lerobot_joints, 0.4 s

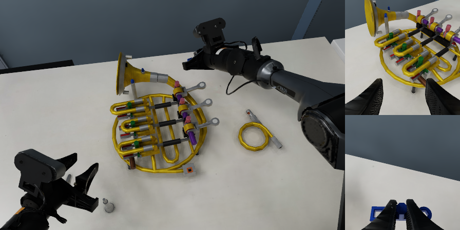R joints 13 121 -87 27 8 -28, 568 -142 152, 76 23 -60, 27 -96 -2, 10. L joints -5 47 -20 -80 20 89, 259 179 194, 74 -52 -43, -58 -82 0, 46. Camera -5 37 736, 54 -9 -83, -17 -99 0
{"right_j1.pos": 13.4, "right_j2.pos": 121.1, "right_j3.pos": -87.5, "right_j4.pos": 27.5, "right_j5.pos": 8.3, "right_j6.pos": -28.0, "right_grip.pos": 10, "left_j1.pos": -5.5, "left_j2.pos": 47.0, "left_j3.pos": -19.6, "left_j4.pos": -79.9, "left_j5.pos": 19.7, "left_j6.pos": 89.3, "left_grip.pos": 46}

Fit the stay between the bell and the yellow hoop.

{"right_j1.pos": 21.1, "right_j2.pos": 125.4, "right_j3.pos": -105.9, "right_j4.pos": 34.0, "right_j5.pos": 27.1, "right_j6.pos": -41.6, "right_grip.pos": 0, "left_j1.pos": -5.5, "left_j2.pos": 47.0, "left_j3.pos": -19.6, "left_j4.pos": -79.9, "left_j5.pos": 19.7, "left_j6.pos": 89.3, "left_grip.pos": 46}
